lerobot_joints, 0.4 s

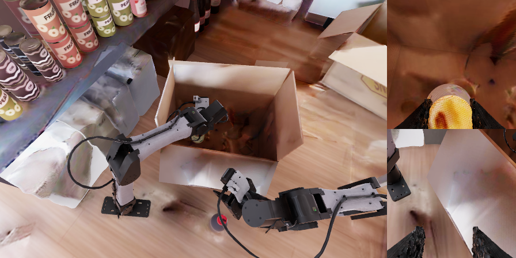R joints 103 56 71 -59 36 30, 41 -50 320, 44 70 -57, 84 -55 -2, 40. L joints -49 107 96 -53 -31 -47, 357 29 194, 63 4 -77, 8 -100 1, 31. Camera -120 29 975, 48 3 -88, 8 -100 1
{"right_j1.pos": 102.7, "right_j2.pos": 55.8, "right_j3.pos": 70.7, "right_j4.pos": -58.7, "right_j5.pos": 35.9, "right_j6.pos": 30.3, "right_grip.pos": 43, "left_j1.pos": -49.4, "left_j2.pos": 106.6, "left_j3.pos": 95.6, "left_j4.pos": -52.7, "left_j5.pos": -30.9, "left_j6.pos": -47.5, "left_grip.pos": 33}

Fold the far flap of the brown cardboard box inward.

{"right_j1.pos": 87.2, "right_j2.pos": 55.7, "right_j3.pos": 74.4, "right_j4.pos": -51.0, "right_j5.pos": 40.0, "right_j6.pos": 23.2, "right_grip.pos": 28, "left_j1.pos": -51.5, "left_j2.pos": 100.9, "left_j3.pos": 104.8, "left_j4.pos": -59.4, "left_j5.pos": -35.5, "left_j6.pos": -38.5, "left_grip.pos": 0}
